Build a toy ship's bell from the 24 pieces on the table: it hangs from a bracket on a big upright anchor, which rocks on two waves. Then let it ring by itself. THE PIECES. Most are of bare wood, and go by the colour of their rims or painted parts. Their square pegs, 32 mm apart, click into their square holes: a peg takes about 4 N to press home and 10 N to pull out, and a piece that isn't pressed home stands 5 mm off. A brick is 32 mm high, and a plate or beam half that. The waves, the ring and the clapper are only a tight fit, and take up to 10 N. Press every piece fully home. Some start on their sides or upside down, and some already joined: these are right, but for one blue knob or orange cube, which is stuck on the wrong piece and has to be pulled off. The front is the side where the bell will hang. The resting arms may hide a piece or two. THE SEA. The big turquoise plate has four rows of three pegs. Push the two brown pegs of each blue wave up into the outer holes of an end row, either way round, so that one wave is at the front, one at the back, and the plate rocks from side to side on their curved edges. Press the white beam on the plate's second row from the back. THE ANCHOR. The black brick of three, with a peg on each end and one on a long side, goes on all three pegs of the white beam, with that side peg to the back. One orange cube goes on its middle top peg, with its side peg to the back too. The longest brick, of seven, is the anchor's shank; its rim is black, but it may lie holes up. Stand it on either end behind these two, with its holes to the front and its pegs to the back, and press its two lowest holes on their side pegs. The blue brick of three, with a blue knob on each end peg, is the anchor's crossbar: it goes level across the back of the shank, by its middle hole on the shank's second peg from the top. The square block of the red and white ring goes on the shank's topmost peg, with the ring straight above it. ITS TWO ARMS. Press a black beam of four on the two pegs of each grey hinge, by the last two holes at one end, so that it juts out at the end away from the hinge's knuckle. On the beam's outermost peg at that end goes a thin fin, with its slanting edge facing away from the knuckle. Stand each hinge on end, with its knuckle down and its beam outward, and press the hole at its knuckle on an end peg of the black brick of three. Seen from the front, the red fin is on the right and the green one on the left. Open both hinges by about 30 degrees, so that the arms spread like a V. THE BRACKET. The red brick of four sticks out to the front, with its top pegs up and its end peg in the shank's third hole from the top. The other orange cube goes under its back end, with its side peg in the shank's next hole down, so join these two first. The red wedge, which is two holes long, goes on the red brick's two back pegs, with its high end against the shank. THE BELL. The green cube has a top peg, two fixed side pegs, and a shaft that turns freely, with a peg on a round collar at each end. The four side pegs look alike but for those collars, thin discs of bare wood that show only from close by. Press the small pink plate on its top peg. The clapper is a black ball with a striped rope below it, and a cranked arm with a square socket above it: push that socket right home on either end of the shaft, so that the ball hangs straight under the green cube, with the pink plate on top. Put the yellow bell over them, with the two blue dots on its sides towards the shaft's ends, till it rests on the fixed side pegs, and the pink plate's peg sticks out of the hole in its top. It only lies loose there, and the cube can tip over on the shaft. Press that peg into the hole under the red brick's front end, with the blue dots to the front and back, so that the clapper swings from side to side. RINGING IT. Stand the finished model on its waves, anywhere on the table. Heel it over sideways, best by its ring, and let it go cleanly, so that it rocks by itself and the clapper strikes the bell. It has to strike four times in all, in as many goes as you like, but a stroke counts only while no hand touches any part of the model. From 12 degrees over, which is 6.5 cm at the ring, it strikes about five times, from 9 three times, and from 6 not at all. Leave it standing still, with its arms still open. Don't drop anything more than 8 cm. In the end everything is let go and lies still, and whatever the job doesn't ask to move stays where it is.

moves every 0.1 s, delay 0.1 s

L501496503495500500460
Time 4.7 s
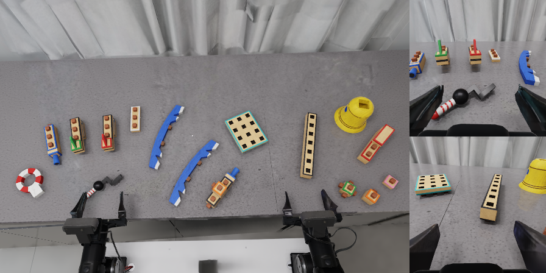C565 R568711305498525597600493504100 L421707304497516599600501503100

L502492506489501500460
L504481511487501499460
L505465515489502499475
L505460519491502499488
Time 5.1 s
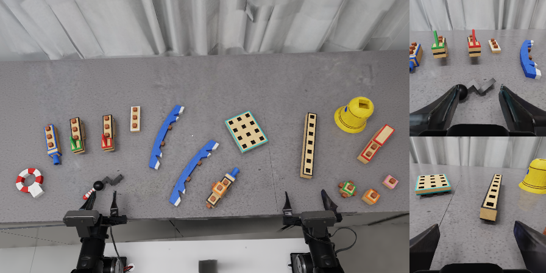C565 R568711305498525597600493504100 L422708305497530595600502502050

L505460521491502498500
L505466524490502498500
L506470526489503498500
L514476526488505498500
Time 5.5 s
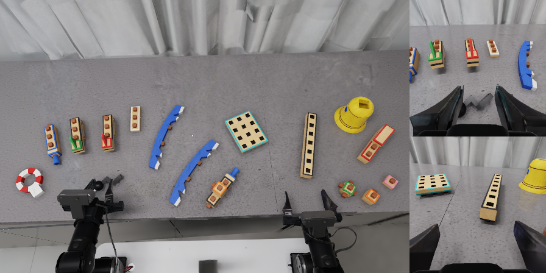C565 R568711305498525597600493504100 L423699312499542591600501500043

L521480525488508498500
L532485523487511497500
L538488520486514498500
L542491517485514499500
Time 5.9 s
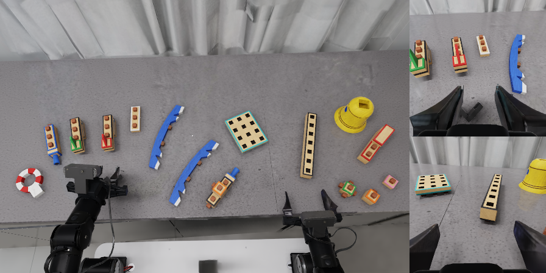C565 R568711305498525597600493504100 L429696319508557582600499491043

L544493515485514500500
L532493510490510500500
L531494507490509501500
L536496506488510502500
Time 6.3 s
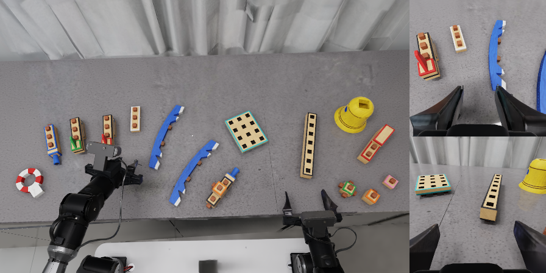C565 R568711305498525597600493504100 L441698325518571568597496477043

L532494505491509501500
L532496503491508503500
L536498501489509504500
L533497500490508503500
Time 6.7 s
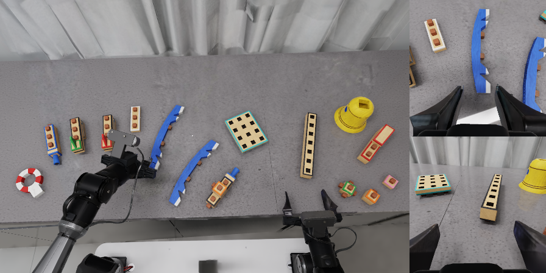C565 R568711305498525597600493504100 L452701327523580555595495468043

L533499498490508504500
L535500495490509505500
L534499494491508505500
L533500491491508506500
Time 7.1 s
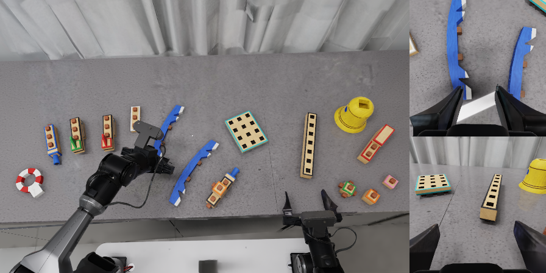C565 R568711305498525597600493504100 L464705329523588542591496459043

L532501490491507507500
L529500488492507507500
L520495489494505505500
L513494490496503504500
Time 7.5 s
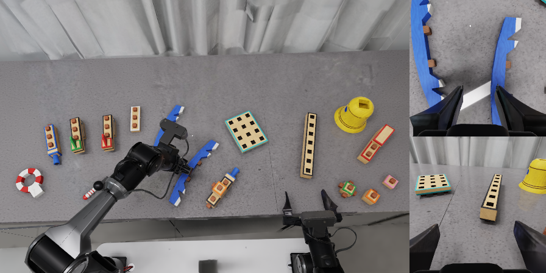C565 R568711305498525597600493504100 L475710328520593530587497451043

L509493490497502503500
L508494490498502503500
L506492490498502503500
L504490491499501503500
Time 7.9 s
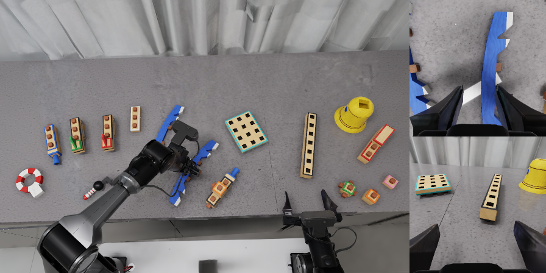C565 R568711305498525597600493504100 L480714327517595525586498448043

L502488491499501502500
L501487491499501502500
L501487491
L502487491499501502500
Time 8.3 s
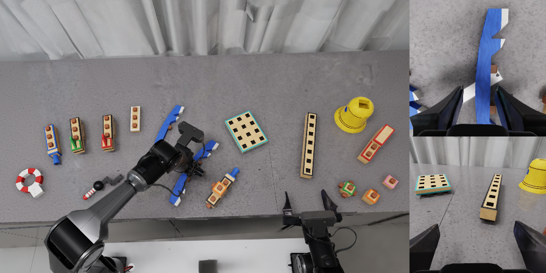C565 R568711305498525597600493504100 L482717327516596523585499447043

L499485492
L497482492
L495480492
L494480492
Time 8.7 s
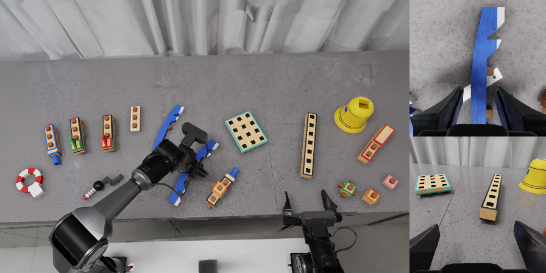C565 R568711305498525597600493504100 L484718327515596522584500446043

L494480492
L494481492
L495482493
L496487495
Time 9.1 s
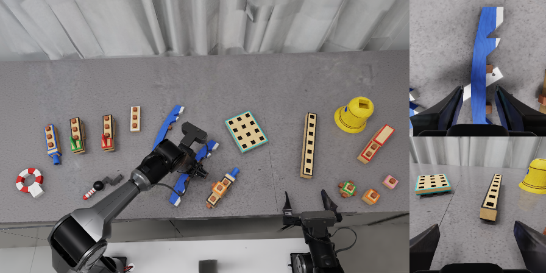C565 R568711305498525597600493504100 L484716326514596522584500446043

L497493497
L498498499
hold
hold
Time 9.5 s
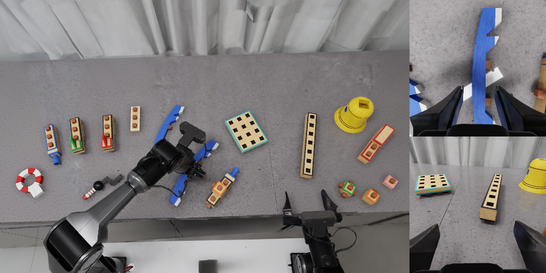C565 R568711305498525597600493504100 L483713325514596522584500446043

hold
L501506501
L501512501
L501511501
L501514501
L502515502
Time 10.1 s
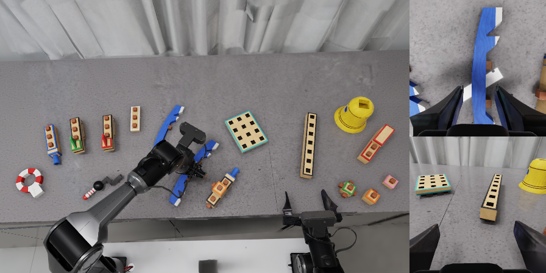C565 R568711305498525597600493504100 L483714325515596523584500446043

L502516502
L502515502
L502515502
L502516502
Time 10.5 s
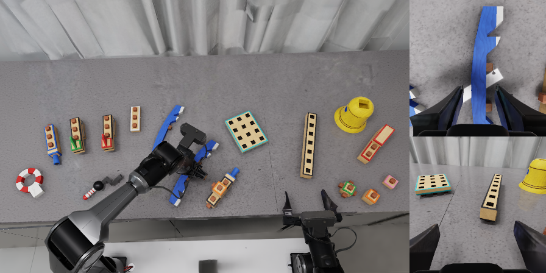C565 R568711305498525597600493504100 L483716326515596523584500446043

L502516502
L501514501
L501512501
L500510501
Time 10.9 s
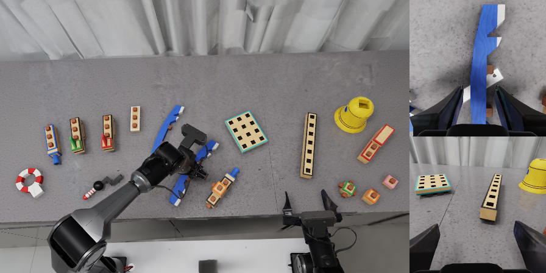C565 R568711305498525597600493504100 L484719326515596523584500446043

L500509500
L500508500
L500508500
L500508500499500501460
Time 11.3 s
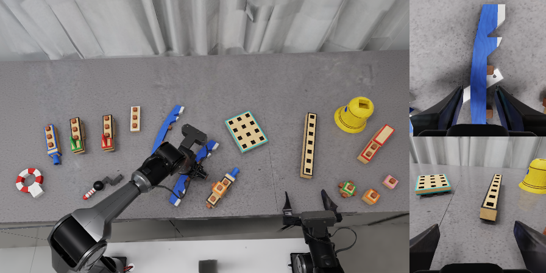C565 R568711305498525597600493504100 L484719326515596523584500446043

L500507500499500501460
L500504500499500500473
L500503500499500500478
L500503500499500500478
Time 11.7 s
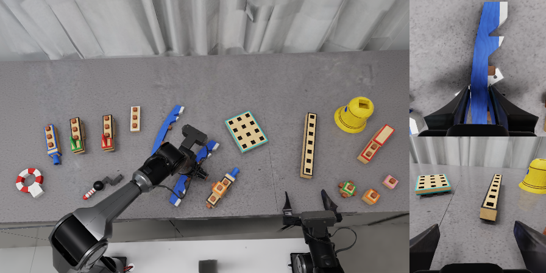C565 R568711305498525597600493504100 L484720326514596523584500446023

L500503500499500500478
L500503500
L500502500
L500502500
L500502500
L500502499
L500502499
L500502499
L500502499
R500495503495500500460 L501490500
R501490505489501500460 L501478500500499499490
R501479510487501500460 L507467503498496496490
R501469513488502500466 L512457505498493493490
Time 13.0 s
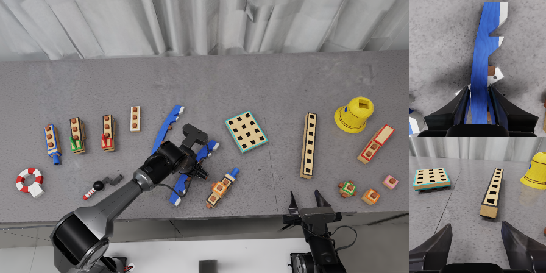C565 R568712306498534594600493504059 L484719327514597522584500446023

R501467517489502500479 L519454508497489488490
R502469519488502499493 L522456509495487486490
R501473522488502500500 L525461510494485484490
R501477523488502500500 L527464510494485483490
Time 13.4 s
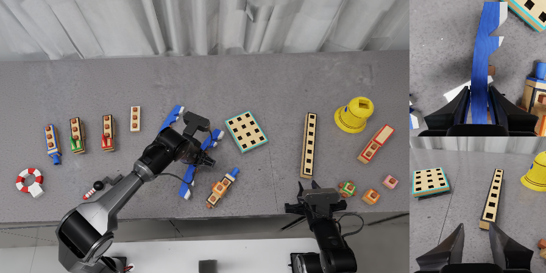C565 R567703310500547588600493504032 L490708331521596520589490455023

R496481519489501505500 L528467510494485483490
R492483515491501510500 L528467510494485483490
R486484509493499517500 L528468510494485482490
R481484506495498521500 L529468509494485482490
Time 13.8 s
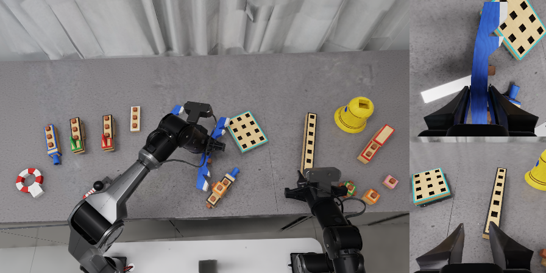C565 R566698316497558581600500503032 L499703336532593519592474472023

R476482504496497523500 L529469509495485481490
R472481504497496525500 L530469510495485481490
R471481503497496526500 L530470511496485480490
R470481502497496526500 L532469513496485479490
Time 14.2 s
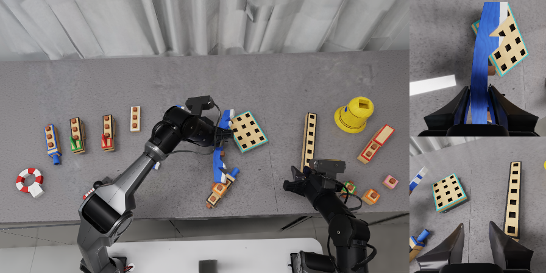C565 R560694318482560578597524503032 L507702341541590518591460490023

R468481502496495527500 L532469513497485478490
R467480501496495527500 L533469513497485478490
R467480501497494526500 L531470512498486479490
R469480500497494524500 L529470511499487480490
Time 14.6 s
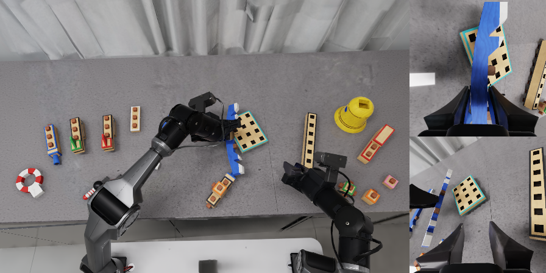C565 R553691319467558575588547503032 L516703346550584520585448509023

R472482499498494521500 L525468509500489482490
R474485501499495517500 L522468507500491484490
R476489502499495514500 L519468504501493485490
R479491502499496511500 L518467502502495486490
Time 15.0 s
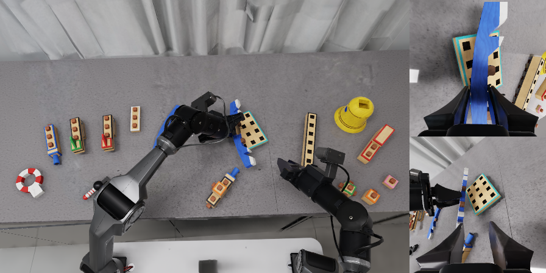C565 R548689320457554573580560503032 L521706351555580523578441521023

R480492502499496510500 L517465500503496486490
R481492501499496510500 L516467499502496487490
R481492501500496510500 L515469499502496488490
R482492500500496510500 L515469499502496488490
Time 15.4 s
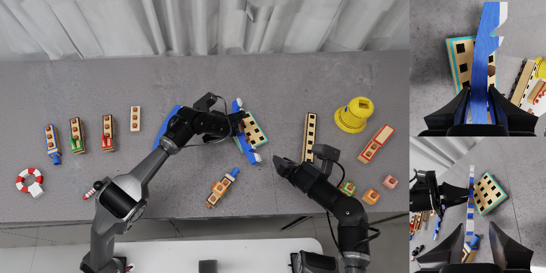C565 R545689322454553572577563503032 L524706353558577526573436525023

R484493499500496508500 L513467498502497489490
R486493497500496507500 L510465497503498490490
R487492495500496506500 L509463496503499491490
R487492494500496506500 L508462496504499491490
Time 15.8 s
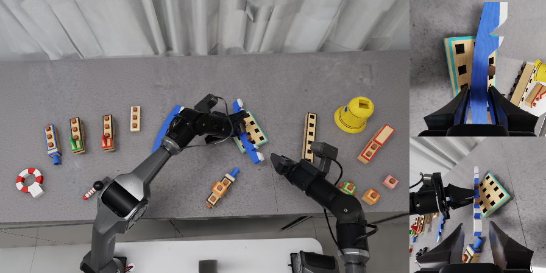C565 R544689324453551572576565502032 L525708353559576526571435528023

R487492494500495506500 L508462496504499491490
R487492494499495506500 L508461496504499491490
R488494494499496505500 L506465496504500492490
R492495495500497503500 L504472498503500494490
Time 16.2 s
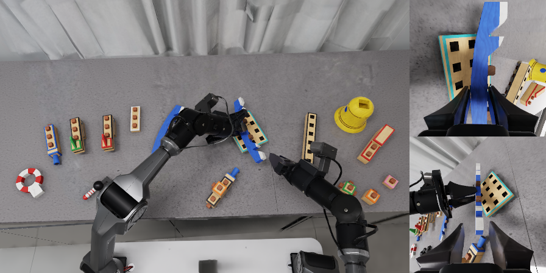C565 R542688323451550571574568503032 L526704353562574527568433528023

R495495498 L503483500502500497490
R497497499 L501493501
R499498500
hold
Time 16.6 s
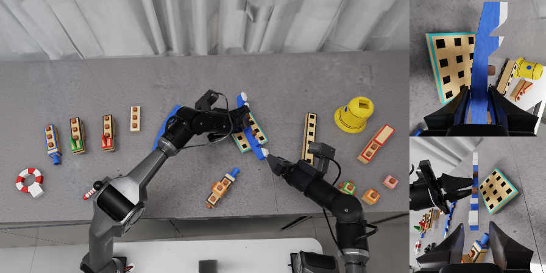C565 R541688322448550570572569504032 L527698353565570529565429527023

hold
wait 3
R495504510
R489508520501501498500
R486512526501502498500
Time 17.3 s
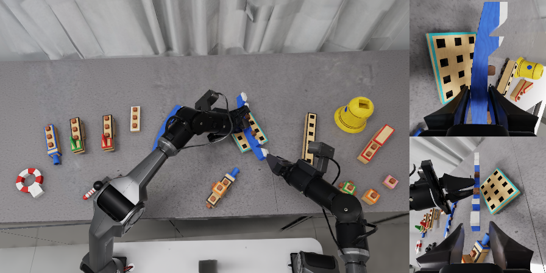C565 R540688323448550569572569505032 L527698352565571529565429527023

R488512527501503498500
R493509520501503499500
R495506516502502499500
R495505513503501498500
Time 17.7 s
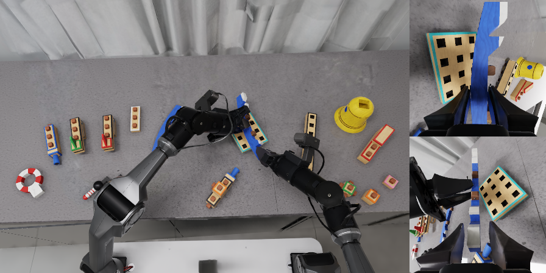C565 R535693331448551569572569502032 L527698352565571529566429527023

R495505512503500498500
R495504510503500497500
R496503507503499497500
R497501504502499497500
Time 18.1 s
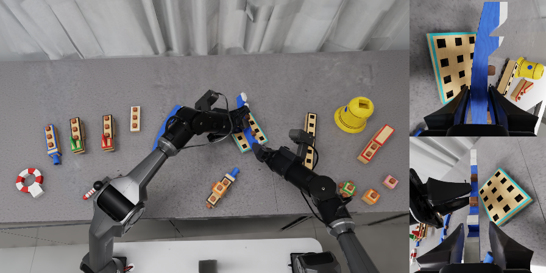C565 R533696335449551570572570501032 L527699352564571529566429527023

R497500503502499498500
R496500504502499498500
R496499504503499498500
R497498502503498497500
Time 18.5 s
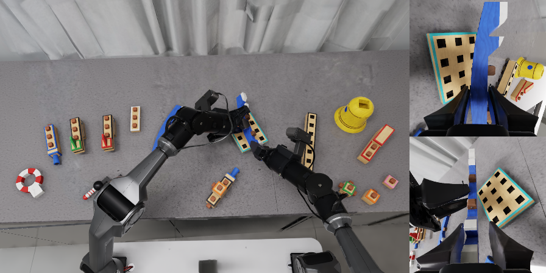C565 R532697337450551570571570500032 L527699352564571529566429527023

R497497501503498497500
R498497499503498497500
R498496498503498497500
R498496497503497497500
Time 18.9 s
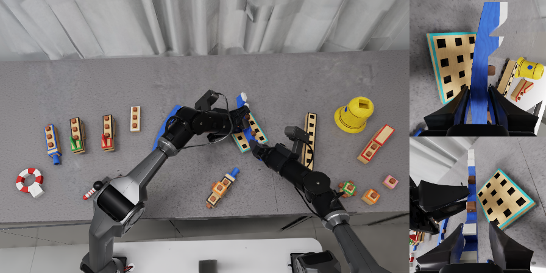C565 R531698338450551570572570500032 L527699352564571529566429527023

R498496497502497498500
R498496496502497498467
R499496497502498498467
R501498498502499498482
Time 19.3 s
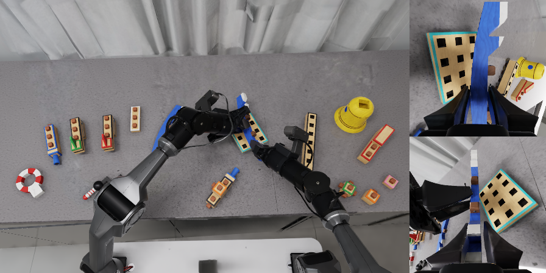C565 R530697338450550570572569502016 L527699352564571529566430527023

R501498498501499499487
R501499498501500499487
R501499498501500499487
R502499499
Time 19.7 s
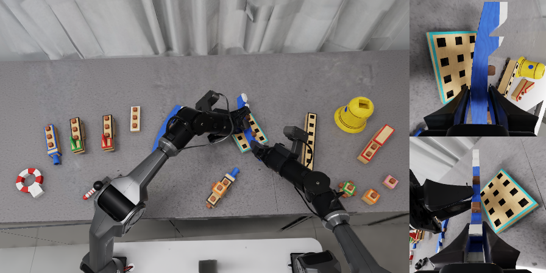C565 R530697338449550570572569503014 L528699352564571529566430526023

hold
hold
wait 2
L500500500500500500520
L500500500500500500520
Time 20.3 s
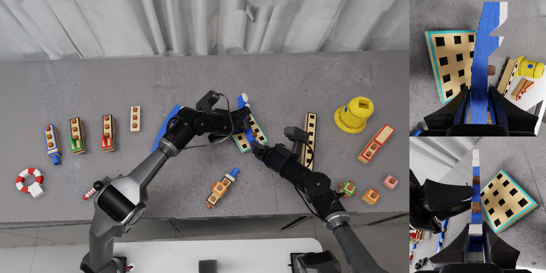C565 R531697338450550570573569503014 L528699352564571529566430526024

L500500501500500500516
hold
hold
hold
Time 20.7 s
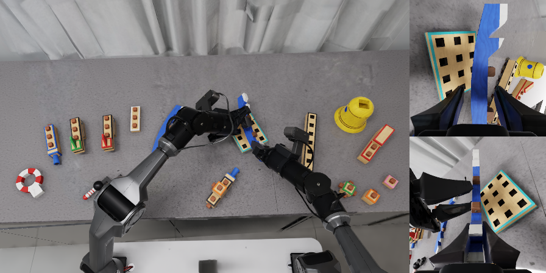C565 R531697337450550570573568504014 L528698352565571529566429526041

hold
L491492495
L483483492
L476478490499499499500
L475479491499498498500
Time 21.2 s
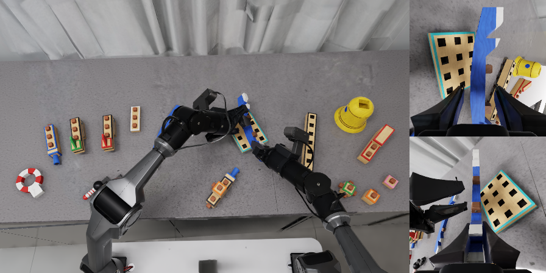C565 R531697337450550570573568504014 L525694351565570530565429526041

R494498506496502506490 L478489497498496495500
R488496512493503511490 L480498502497495493500
R483493517490504514490 L479504510495491489500
R481491519490504516490 L478505515495488486500
